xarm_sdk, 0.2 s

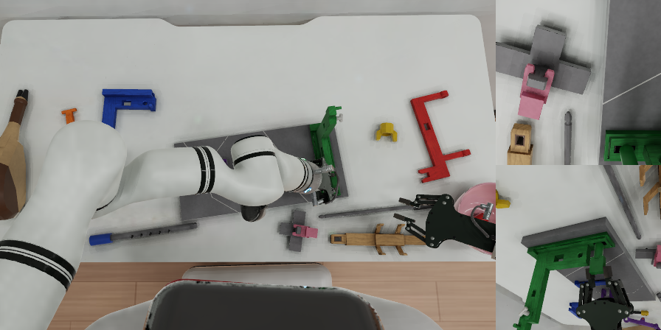R 206 -256 201, 39 78 -49, -92 35 -17, 22. L 277 -155 79, 6 -48 -88, 99 13 0, 24. Camera 145 3 861, 22 1 -98, -2 -100 -2
right.set_servo_cartesian([206.4, -256.0, 201.3, -160.8, 58.9, -94.1])
right.set_gripper_position(312)
left.set_servo_cartesian([277.3, -154.9, 78.7, 179.9, 29.0, 97.2])
left.set_gripper_position(346)

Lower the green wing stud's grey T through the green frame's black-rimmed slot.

right.set_servo_cartesian([206.4, -256.2, 201.2, -160.9, 58.9, -94.3])
right.set_gripper_position(319)
left.set_servo_cartesian([277.6, -154.0, 84.8, 180.3, 27.9, 97.4])
left.set_gripper_position(273)
